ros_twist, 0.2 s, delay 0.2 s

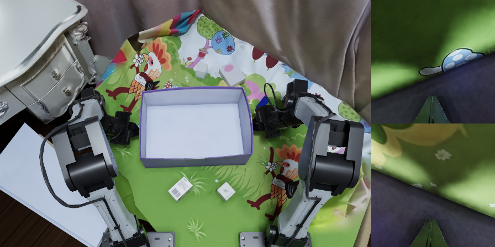R 362 -154 43, 15 63 -76, -92 -19 -34, 0. L 348 206 35, 12 -61 -78, 93 -20 30, 0. Camera -33 51 928, 42 0 -91, -1 -100 -1

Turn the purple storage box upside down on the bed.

right_twist: {linear: {x: 0.005, y: -0.003, z: 0.000}, angular: {x: -0.01, y: -0.02, z: 0.02}}
right_gripper: {position: 0.000}
left_twist: {linear: {x: 0.002, y: 0.005, z: 0.003}, angular: {x: 0.02, y: -0.01, z: 0.01}}
left_gripper: {position: 0.000}
